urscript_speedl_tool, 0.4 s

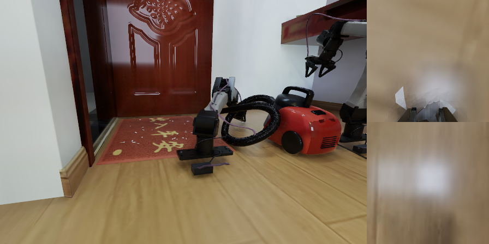R 736 -13 1032, -11 89 45, 97 0 25, 90. L 410 282 1184, 61 70 37, 53 -1 -85, 13. Camera 306, 0 24 97, 100 0 0

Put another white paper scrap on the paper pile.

speedl(in_tool([0.000, 0.000, 0.000, 0.00, 0.00, 0.00]), a=5) # right
rq_move(0) # right
speedl(in_tool([-0.003, 0.003, 0.005, 0.00, -0.01, 0.00]), a=5) # left
rq_move(196) # left
